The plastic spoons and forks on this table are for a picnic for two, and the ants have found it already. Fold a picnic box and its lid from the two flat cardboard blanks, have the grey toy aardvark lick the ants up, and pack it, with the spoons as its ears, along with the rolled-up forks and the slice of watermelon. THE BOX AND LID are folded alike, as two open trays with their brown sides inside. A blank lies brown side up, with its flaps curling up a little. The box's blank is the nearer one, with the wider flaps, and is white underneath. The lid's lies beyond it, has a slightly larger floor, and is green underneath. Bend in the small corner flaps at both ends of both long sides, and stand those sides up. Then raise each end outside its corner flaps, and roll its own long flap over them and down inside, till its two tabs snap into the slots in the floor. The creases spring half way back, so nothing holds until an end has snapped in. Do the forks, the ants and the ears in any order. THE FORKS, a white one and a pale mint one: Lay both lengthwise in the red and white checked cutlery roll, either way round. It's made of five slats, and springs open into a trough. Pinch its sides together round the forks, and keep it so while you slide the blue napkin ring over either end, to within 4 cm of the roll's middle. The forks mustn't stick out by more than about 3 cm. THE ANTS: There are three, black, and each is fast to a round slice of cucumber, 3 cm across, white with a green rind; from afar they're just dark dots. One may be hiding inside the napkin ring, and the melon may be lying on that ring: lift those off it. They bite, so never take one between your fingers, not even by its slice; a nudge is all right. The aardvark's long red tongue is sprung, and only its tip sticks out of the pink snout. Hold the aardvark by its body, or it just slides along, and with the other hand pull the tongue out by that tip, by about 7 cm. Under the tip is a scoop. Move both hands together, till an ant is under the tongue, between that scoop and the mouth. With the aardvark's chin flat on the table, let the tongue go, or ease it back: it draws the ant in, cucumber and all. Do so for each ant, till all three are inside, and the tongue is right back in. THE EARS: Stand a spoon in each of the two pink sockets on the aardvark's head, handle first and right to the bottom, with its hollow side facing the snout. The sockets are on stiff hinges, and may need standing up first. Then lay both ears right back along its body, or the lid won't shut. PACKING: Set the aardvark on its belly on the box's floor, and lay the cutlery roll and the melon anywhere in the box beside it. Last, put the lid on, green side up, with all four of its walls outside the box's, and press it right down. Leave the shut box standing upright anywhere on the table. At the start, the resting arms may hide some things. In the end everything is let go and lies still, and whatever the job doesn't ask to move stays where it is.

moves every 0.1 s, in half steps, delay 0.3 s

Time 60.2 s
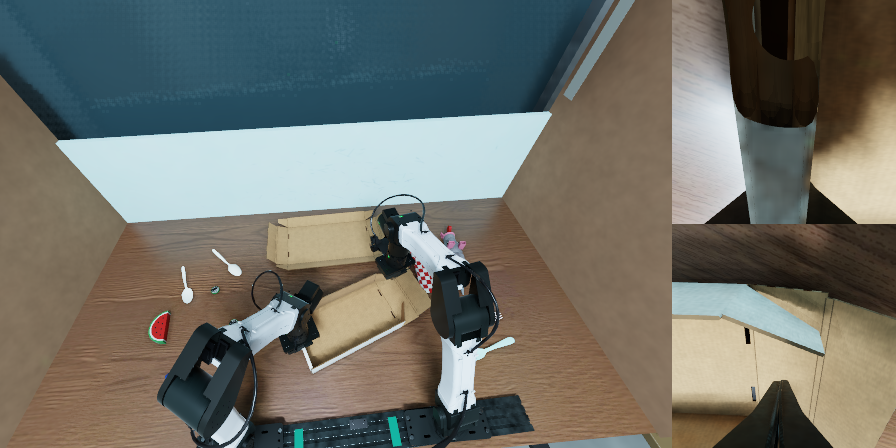C551 R538702357500600499590500543000 L470719309499600500590501544008

R479548547494498495500
R488572514489498495500
R495590488487498494500
R497608479487496494500
R501600467484496492500
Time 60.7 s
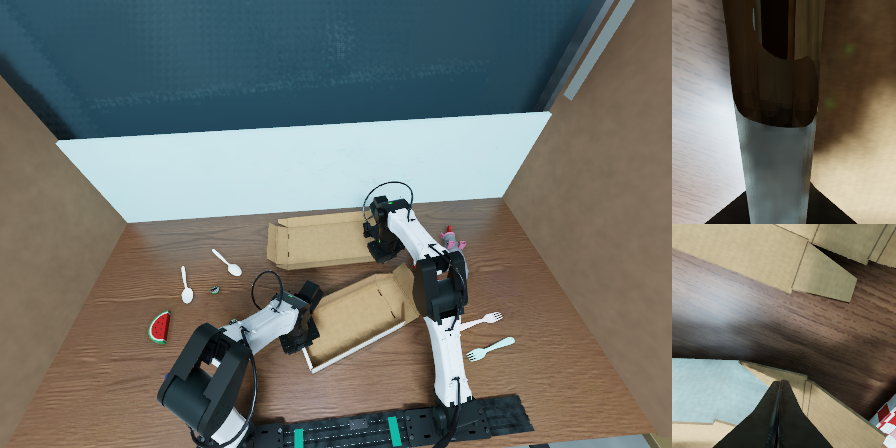C551 R535706370500600499590500543000 L470719309499600500590501544008

R500564451486496493500
R498524441492496494500
R495508433496496496500
R495486437
R501488440
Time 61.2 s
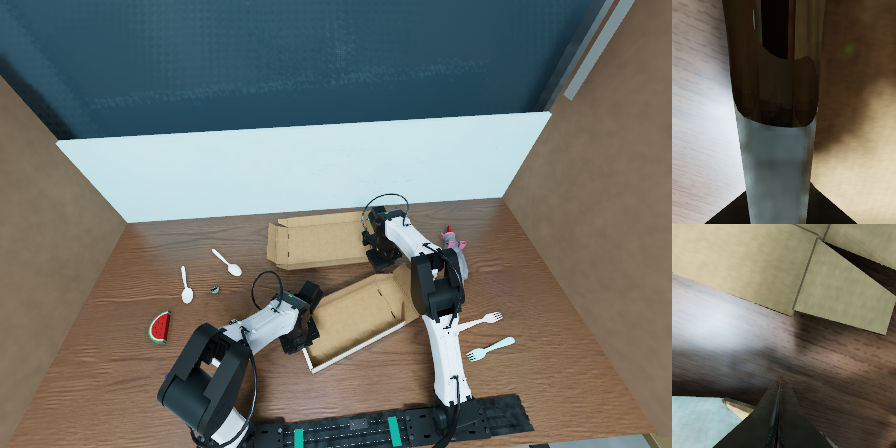C551 R535717368501600497590501543000 L470719309499600500590501544008

R505500440496498496500
R508508444494498495500
R503510457494498495500
R504506464
R504506469
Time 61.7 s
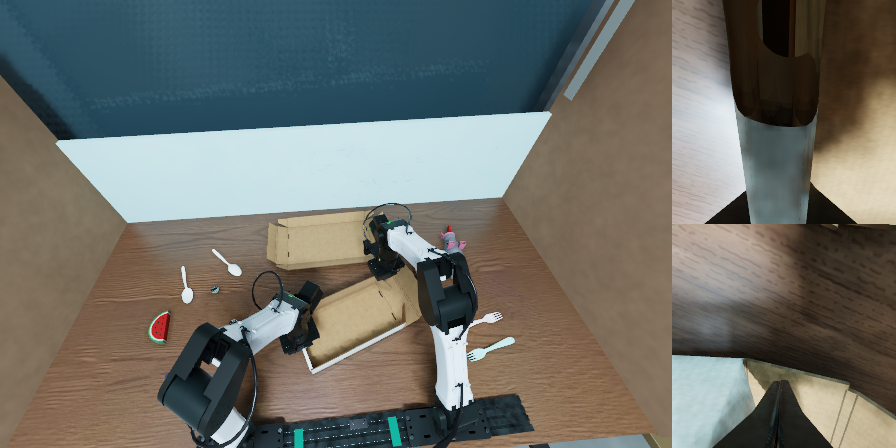C551 R535715359500600499590500543000 L470720308500600499590501543008

R508506466
R508504466
R510504467497500496500
R511504470
R509506473
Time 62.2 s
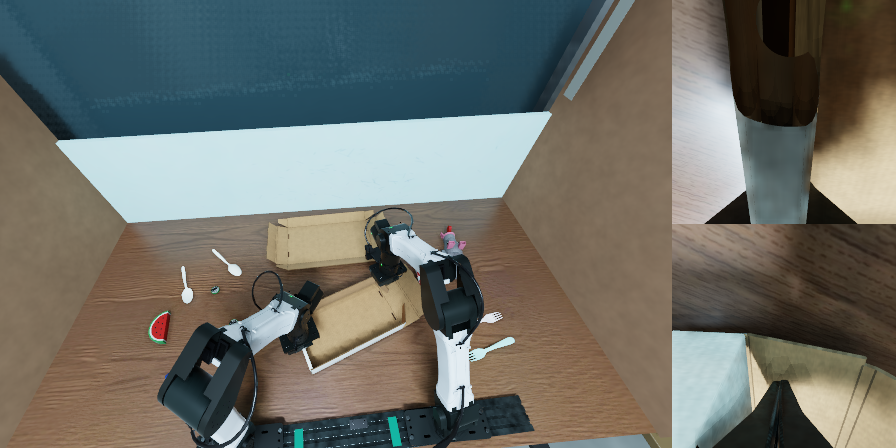C551 R536716354501600497590501543000 L470720308500600499590501543008

R507506477
R507506481
R506506483
R506506483
R506506483
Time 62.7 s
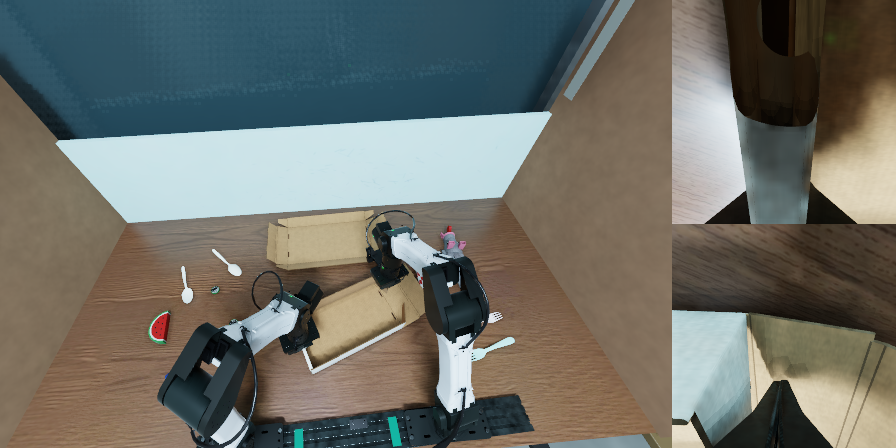C551 R537716353501600497590501543000 L470720308500600499590501543008

R506506483
R504504487
R502502492
hold
hold
hold
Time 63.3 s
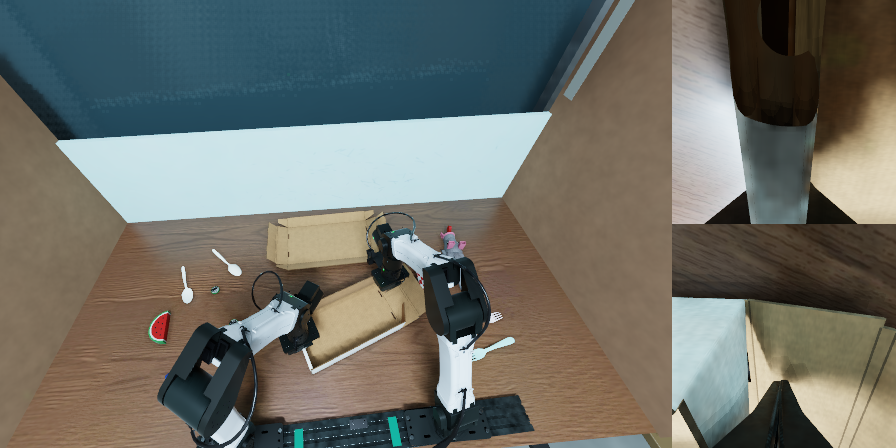C551 R537716351501600496590501543000 L470720308500600499590501543008

hold
hold
hold
hold
hold
R496452507503498504500
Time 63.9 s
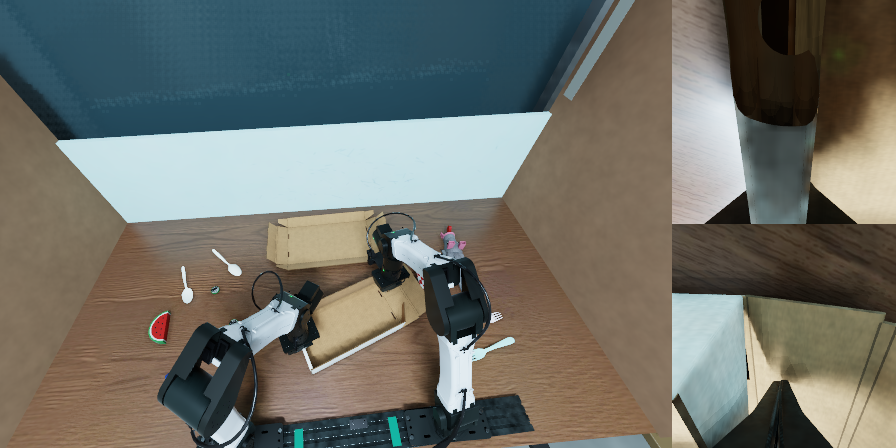C551 R538716350502600496590500543000 L470720308500600499590501543008

R496402513504500506500
R520396528499500515500
R545414545499500524500
R548456535495500524500
R557490528492496525500
R559508525489494526500
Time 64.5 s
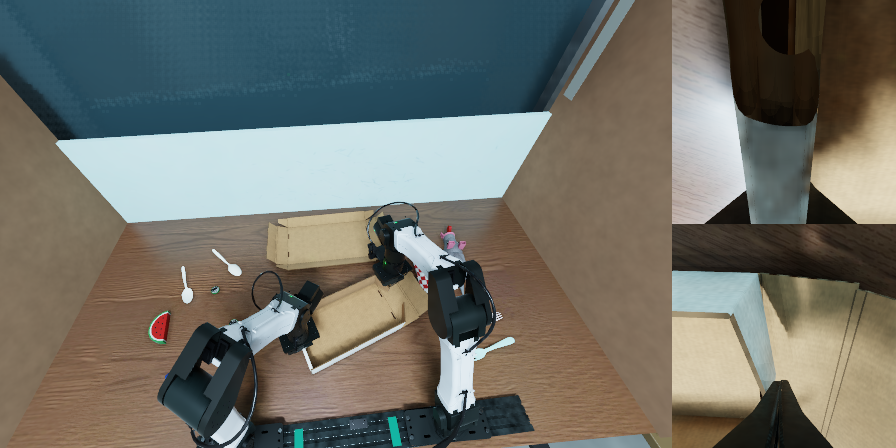C551 R540703351499600493591504542000 L470720308500600499590501543008

R566520524486492529500
R575528528488494530500
R574532530489492530500
R570532530491492531500
R539556517488492534500
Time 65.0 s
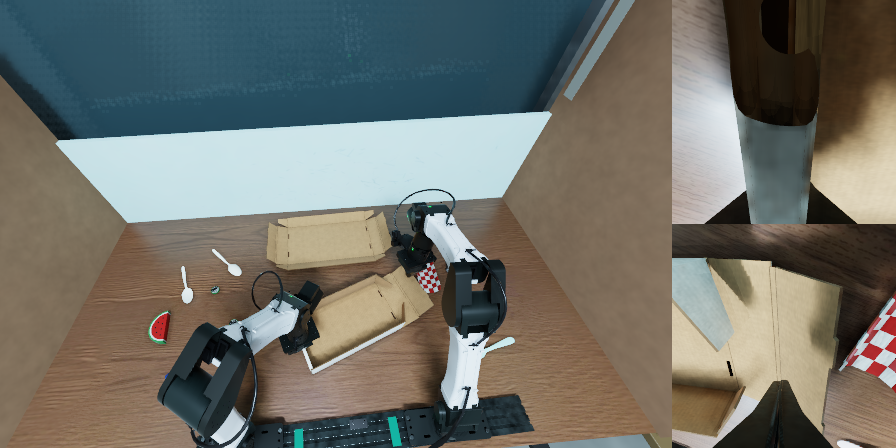C551 R554700355487599489591516538000 L470720308500600499590501543008

R509580504487492536500
R489586495485494535500
R482592491484494537500
R483600489482498540500
R489584490485500535500
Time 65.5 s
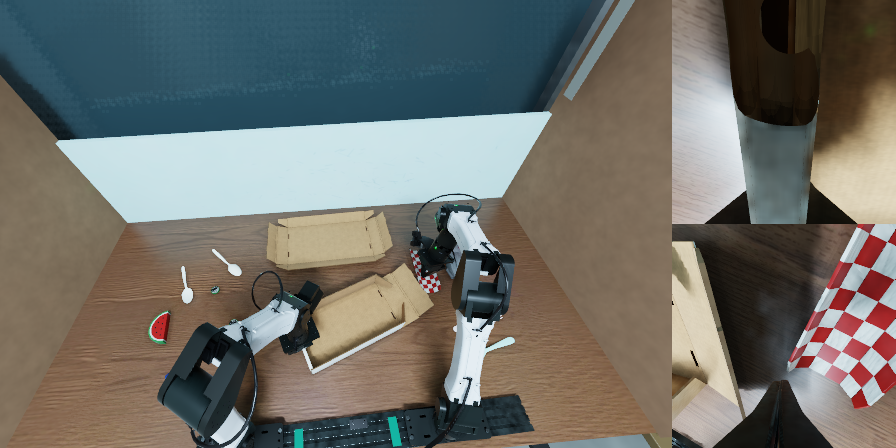C551 R566707357472594481587533537000 L470720308500600499590501543008

R471550486490500529500
R451516487499498524500
R442512482497498523500
R435506479497498523500
R439484483499500520500
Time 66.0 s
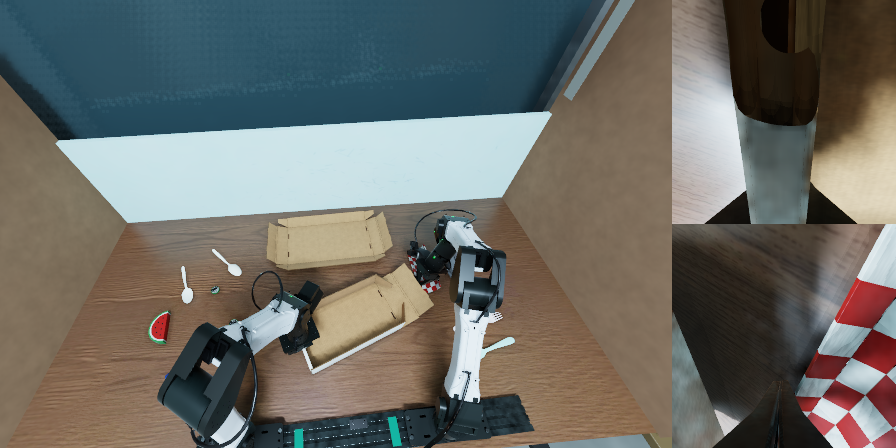C551 R563720355458587474580549535000 L470720308500600499590501543008

R446468482499502515500
R451458487503502508514
R453452490506504501510
R460462491505504498521
R464474491504504496513
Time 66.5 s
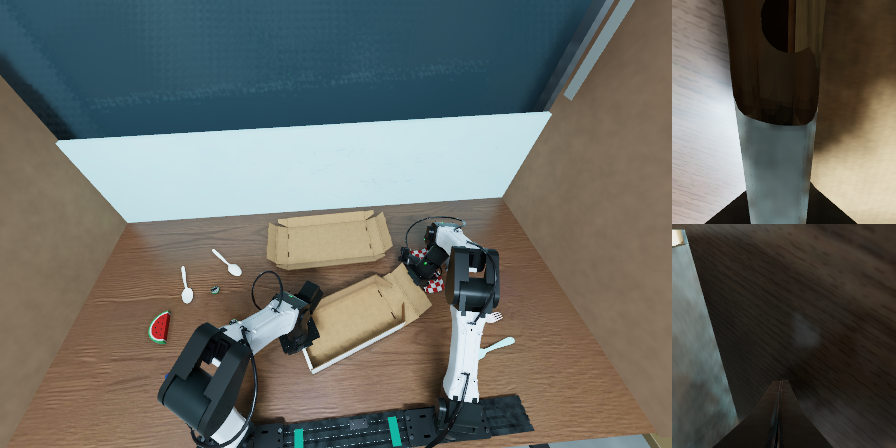C551 R553720350453583471575555535002 L470720308500600499590501543008

R471486490502504496519
R475490488499504497513
R471488486497504501513
R469486487496502503507
R469474487500502500507
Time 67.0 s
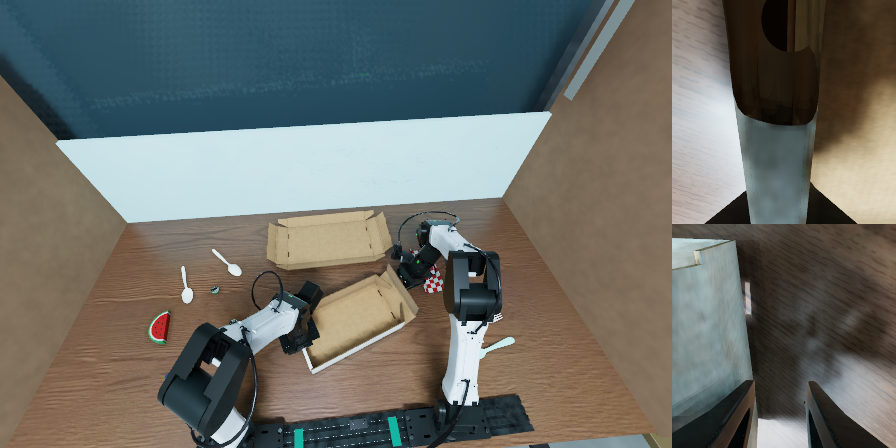C551 R546714348457587476578549538035 L470720309499600499590501543008

R470464489502502496505
R466464488503502499505
R464472487
R461490480
R449504477497502505500
